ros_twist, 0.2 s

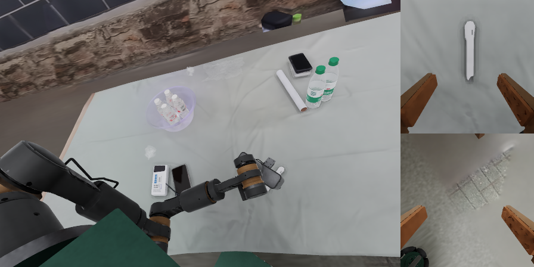R 449 -430 -43, 41 -2 -91, -3 -100 1, 72. L 504 160 122, 29 -5 -96, -17 -98 0, 56. Base. Head 36 59. Camera 265 31 833, 32 53 -79, 54 -79 -31

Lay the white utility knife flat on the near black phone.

right_twist: {linear: {x: 0.000, y: 0.000, z: 0.000}, angular: {x: 0.00, y: 0.00, z: 0.00}}
right_gripper: {position: 0.072}
left_twist: {linear: {x: -0.010, y: -0.051, z: -0.010}, angular: {x: -0.02, y: 0.01, z: 0.00}}
left_gripper: {position: 0.056}
cmd_vel: {linear: {x: 0.000, y: 0.000}, angular: {z: 0.00}}
head: {pan: 0.00, tilt: 0.00}
